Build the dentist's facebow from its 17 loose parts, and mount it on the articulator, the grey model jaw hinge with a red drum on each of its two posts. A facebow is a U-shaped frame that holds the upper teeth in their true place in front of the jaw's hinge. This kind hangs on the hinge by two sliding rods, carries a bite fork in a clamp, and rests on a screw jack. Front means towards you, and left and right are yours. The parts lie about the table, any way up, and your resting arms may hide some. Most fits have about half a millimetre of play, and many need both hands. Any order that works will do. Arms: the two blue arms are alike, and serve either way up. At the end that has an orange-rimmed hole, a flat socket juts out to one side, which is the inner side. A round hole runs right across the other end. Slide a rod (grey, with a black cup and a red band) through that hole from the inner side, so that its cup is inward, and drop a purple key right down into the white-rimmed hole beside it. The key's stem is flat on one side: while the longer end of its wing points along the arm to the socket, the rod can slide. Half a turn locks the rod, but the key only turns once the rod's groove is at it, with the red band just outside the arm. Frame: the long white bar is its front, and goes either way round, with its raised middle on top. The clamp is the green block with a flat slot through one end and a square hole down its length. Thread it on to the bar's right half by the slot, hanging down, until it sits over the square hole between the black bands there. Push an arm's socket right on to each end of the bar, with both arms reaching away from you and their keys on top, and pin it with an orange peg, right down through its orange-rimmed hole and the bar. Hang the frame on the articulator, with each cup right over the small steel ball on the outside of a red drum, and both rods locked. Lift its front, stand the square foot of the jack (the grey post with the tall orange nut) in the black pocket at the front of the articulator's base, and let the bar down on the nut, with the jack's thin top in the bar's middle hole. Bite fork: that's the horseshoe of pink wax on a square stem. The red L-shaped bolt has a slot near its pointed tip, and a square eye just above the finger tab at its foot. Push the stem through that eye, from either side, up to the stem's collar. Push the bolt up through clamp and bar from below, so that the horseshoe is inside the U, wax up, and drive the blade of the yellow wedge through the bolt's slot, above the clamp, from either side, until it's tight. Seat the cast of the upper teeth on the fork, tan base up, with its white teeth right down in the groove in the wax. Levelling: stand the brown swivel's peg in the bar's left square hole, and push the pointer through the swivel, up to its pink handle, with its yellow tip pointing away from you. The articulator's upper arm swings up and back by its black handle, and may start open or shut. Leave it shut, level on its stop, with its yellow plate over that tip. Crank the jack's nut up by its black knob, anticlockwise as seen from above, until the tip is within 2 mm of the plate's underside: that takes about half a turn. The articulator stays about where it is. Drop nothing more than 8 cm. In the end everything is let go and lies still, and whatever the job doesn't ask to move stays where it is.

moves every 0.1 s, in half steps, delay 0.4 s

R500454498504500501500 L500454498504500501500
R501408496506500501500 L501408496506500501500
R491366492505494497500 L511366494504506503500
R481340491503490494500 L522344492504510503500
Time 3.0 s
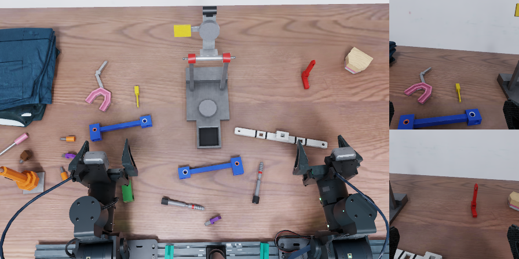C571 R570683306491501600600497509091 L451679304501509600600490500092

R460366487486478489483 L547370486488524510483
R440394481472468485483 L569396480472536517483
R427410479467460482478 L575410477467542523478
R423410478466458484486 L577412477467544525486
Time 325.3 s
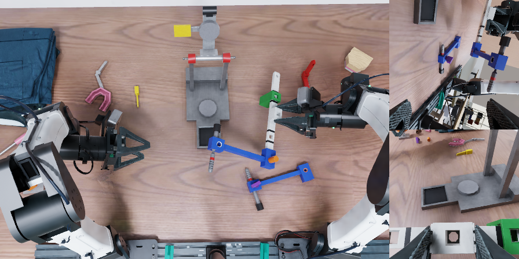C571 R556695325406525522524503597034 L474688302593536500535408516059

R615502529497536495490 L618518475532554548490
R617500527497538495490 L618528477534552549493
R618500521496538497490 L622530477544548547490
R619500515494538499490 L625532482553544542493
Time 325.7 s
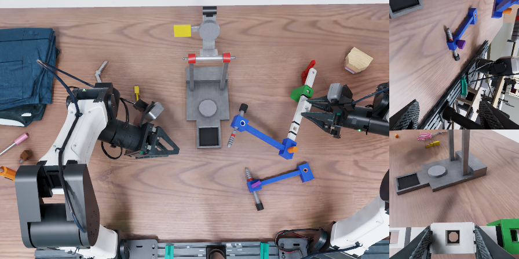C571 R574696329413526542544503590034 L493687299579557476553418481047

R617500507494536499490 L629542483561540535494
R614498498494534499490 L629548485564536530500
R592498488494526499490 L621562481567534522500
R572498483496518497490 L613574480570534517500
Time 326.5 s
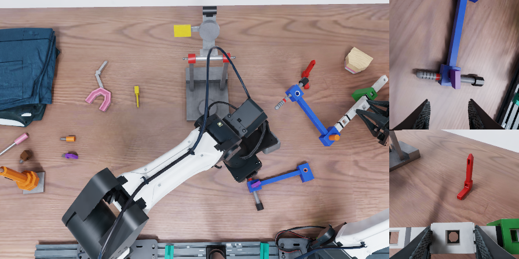C571 R608696329435527571575505566034 L542698290546588491538471412031

R511498508499498494490 L509546494519504506500
R509498508499500494490 L497532493511502508500
R502482511503498492490 L486522498503496509500
R494466513507496495490 L481520503499492506500
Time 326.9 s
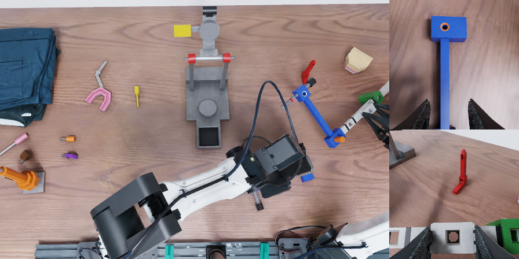C571 R610696328436527572576504565034 L557707287551585508526493404031

R494466513505496495490 L484520501499494506500
R498468512507498493490 L484520497499494506500
R500468512507498493490 L487520494499496506500
R500468512507498493490 L487520494499496506500
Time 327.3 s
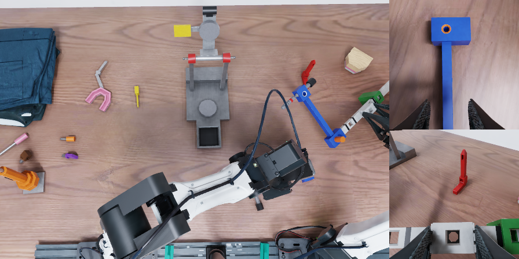C571 R610696328436527572575504566034 L557709288550586511527497404031

R498468512505498493490 L487520494499496506500
R500470512505498493490 L487518494499496506500
R500470512505498493490 L487520494497496506500
R500470512505498493490 L487518492497496506500
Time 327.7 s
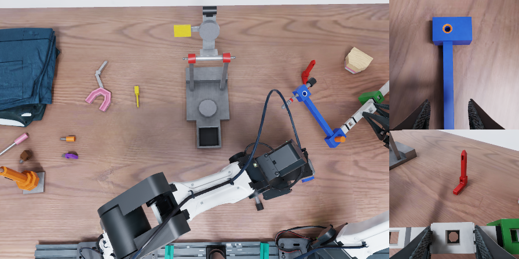C571 R610696328436526572575504566034 L557709288550586512527498404031

R500470512505498493490 L487518492497496506500
R500470512505498493490 L487518494497496506500
R500470512505498493490 L487518492497496506500
R500470512507498493490 L489518492497496506500
R498474510505498493490 L489518492497496506500
R497482508 L489518492497496506500
R499490506 L489518494497496504500
R499492506 L489518494497496504500
R499492506 L489518494
R499492504 L491514494
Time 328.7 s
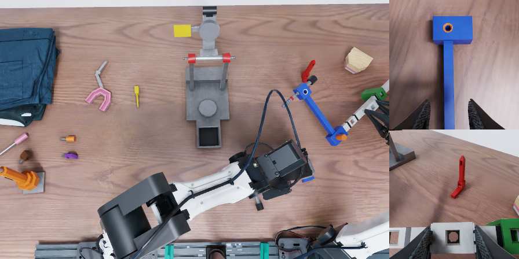C571 R610693329436526572575501566034 L557709288550586512527498404031

R499492504 L493514495
R499492504 L493512495
R499492506 L493512495
R499492506 L493512495
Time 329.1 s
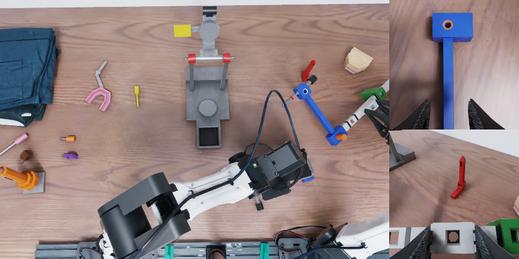C571 R610693329436526572575501566034 L556710288549586512528497404031

R499492504 L493512495
R499492504 L493512495
R499492506 L494510497
R499492506 L498506500
R499492504
R499492504
R499492504 L519500509503500496500
R499492506 L540496517505502493500
